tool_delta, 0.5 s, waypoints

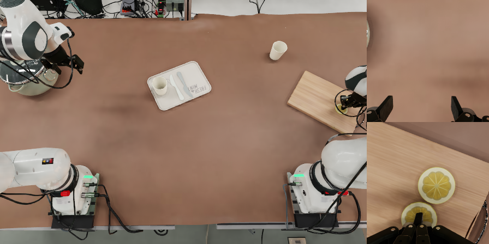R 795 1001 472, 0 100 1, 97 0 -22, 1. L -494 799 546, 0 100 0, 100 0 1, 89. Camera 1040, -1 93 37, 100 1 0

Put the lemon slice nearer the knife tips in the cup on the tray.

R499499500500500500540 L500500500500500500501
